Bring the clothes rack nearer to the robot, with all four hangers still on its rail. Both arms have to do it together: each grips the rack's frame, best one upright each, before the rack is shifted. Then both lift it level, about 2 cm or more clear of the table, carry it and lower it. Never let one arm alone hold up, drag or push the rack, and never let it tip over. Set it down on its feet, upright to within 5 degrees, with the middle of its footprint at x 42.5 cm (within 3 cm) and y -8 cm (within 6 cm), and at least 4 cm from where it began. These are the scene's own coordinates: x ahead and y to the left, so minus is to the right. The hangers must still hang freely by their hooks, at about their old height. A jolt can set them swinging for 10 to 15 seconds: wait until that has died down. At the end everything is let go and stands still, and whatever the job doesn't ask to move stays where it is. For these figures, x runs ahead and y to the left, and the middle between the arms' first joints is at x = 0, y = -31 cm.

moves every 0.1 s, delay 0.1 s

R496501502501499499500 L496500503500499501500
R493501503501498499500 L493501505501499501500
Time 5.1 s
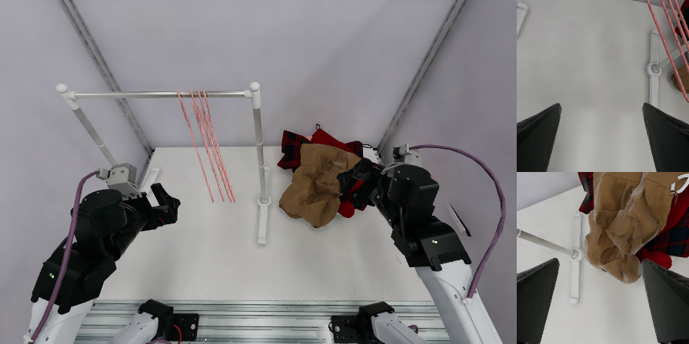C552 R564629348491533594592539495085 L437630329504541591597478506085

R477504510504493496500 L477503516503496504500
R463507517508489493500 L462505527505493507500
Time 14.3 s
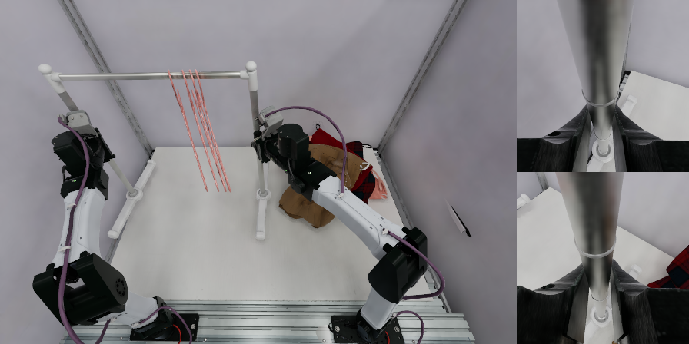C552 R494628384442513580581495559018 L372628383457514589590505543019

R501476497505500505490 L502476498507501504490
R501480497504500505490 L502482498505501503490
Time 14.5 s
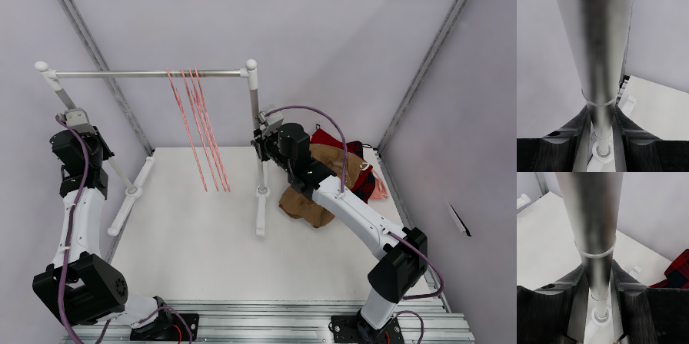C552 R494627384442511580580494559018 L372626383457511590590504543019

R501483496503500505490 L502485498504501503490
R502484497502500505490 L503486498504501502490
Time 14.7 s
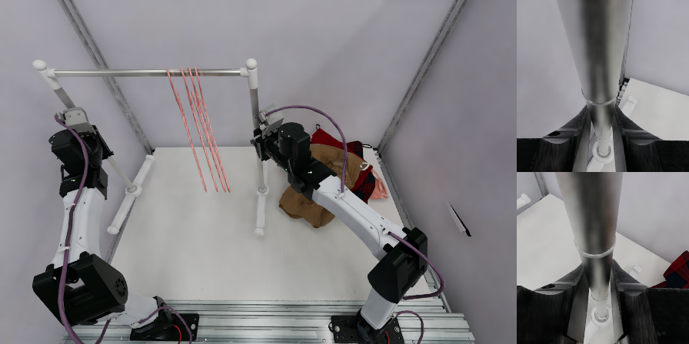C552 R494626384442510581581494559018 L372625383457510590590504543019

R502484497502500505490 L503487498503501502490
R502484497502500505490 L503487498503501502490
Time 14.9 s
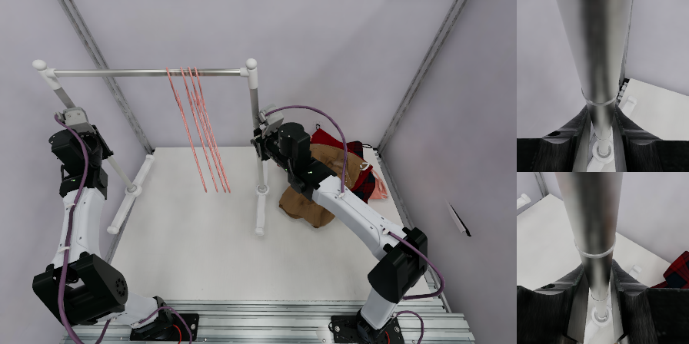C552 R494626384442510581581494559018 L372625383457510590590504543019

R501484496502500505490 L503487497503501502490
R501484496502500505490 L503487497503501502490
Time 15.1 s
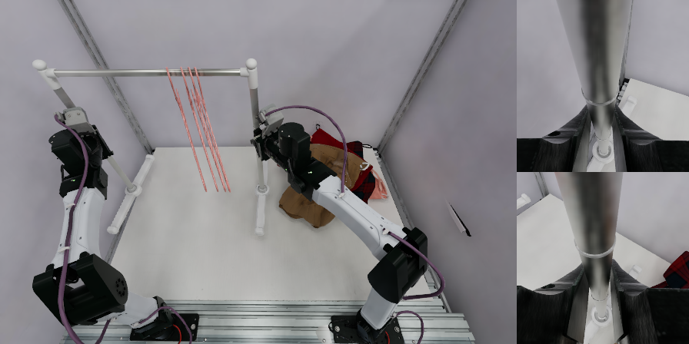C552 R494626384442510581581494559018 L372625383457510590590504543019

R501484496502500504490 L503487498503501502490
R501484496502500504490 L503487498503501502490
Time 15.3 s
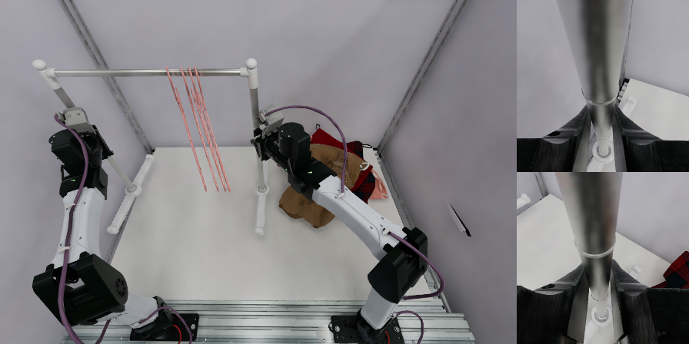C552 R494626384442510581581494559018 L372625383457510590590504543019

R501484496502500504490 L503487498503501502490
R502485498502500504490 L502488496503500502490
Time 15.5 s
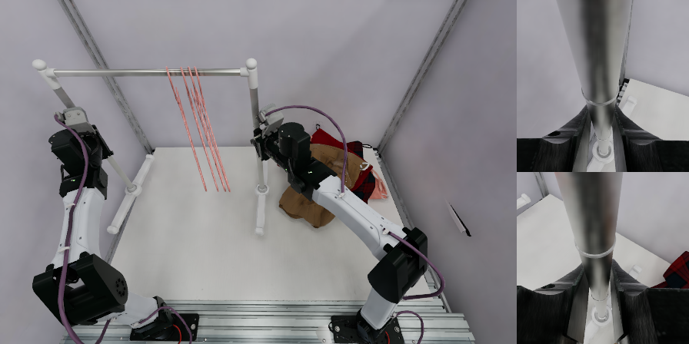C552 R494626384442510581581494559018 L372625383457509590590504543019

R502486499502499504490 L502489495503500502490
R504489504501496504490 L505493488502497502490
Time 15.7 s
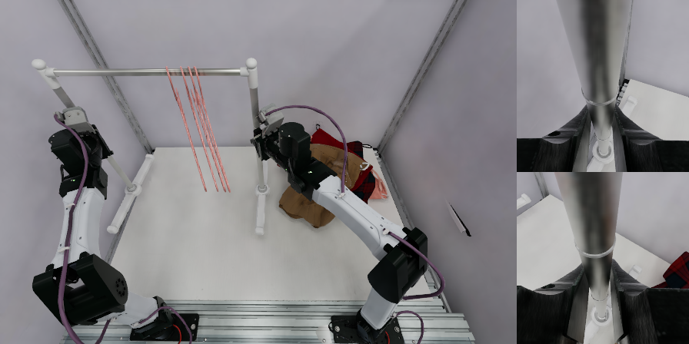C552 R494625384442510581581494559018 L372625383457509590590504543019

R506493508501493504490 L508497481502494502490
R512497512500489503490 L514502468501490501490
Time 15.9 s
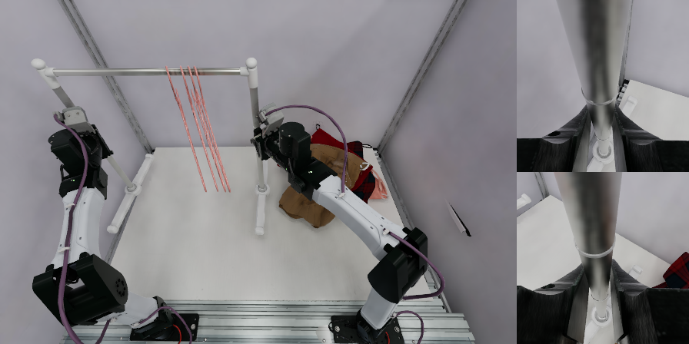C552 R494625385441509580580494560018 L372624383457508590590504543019

R516504514499487502490 L520510460499487500490
R517508509498487501490 L522515457497486499490
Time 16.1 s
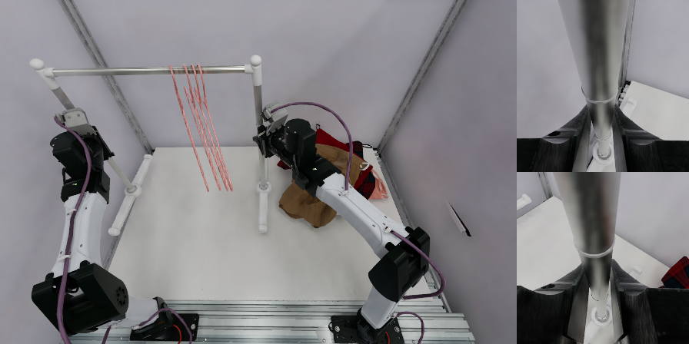C552 R497624386437509577577494563018 L375623379453506588588505546019

R516510504497488500490 L521518457495487498490
R513515497496491500490 L517524464494490497490
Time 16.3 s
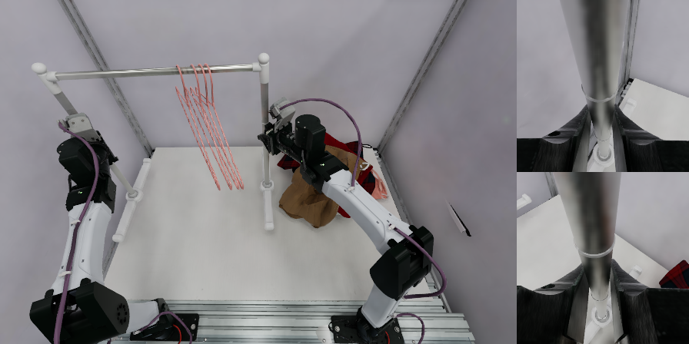C552 R500624388433508573573495568018 L379622373449505586586505551019

R511521491495494499490 L513531470493492497490
R509528490495497499490 L510538481492495496490
